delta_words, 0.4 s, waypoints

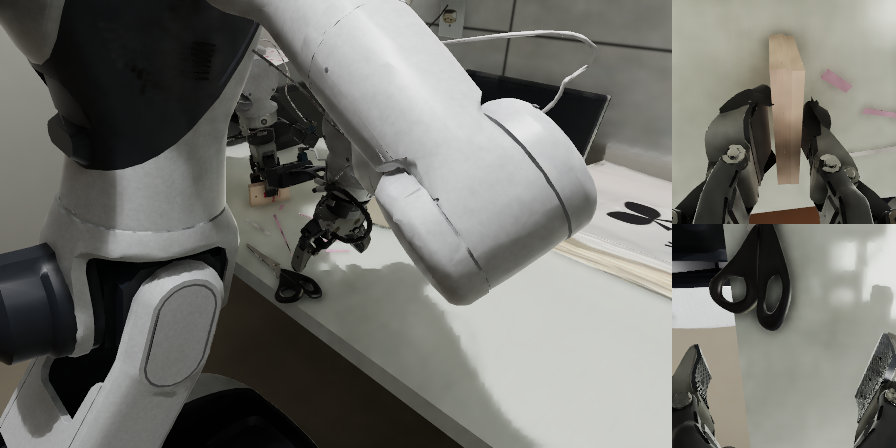R -17 424 667, -26 93 26, 74 2 67, 106. L -141 460 992, 8 100 5, 46 1 -89, 16. Camera 492, 0 48 88, 100 0 0

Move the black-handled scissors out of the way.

R left 34 down 4 near 6 tipnear 1 ccw 3 tipright 1 open 2 L left 2 down 2 near 1 tipaway 0 close 7
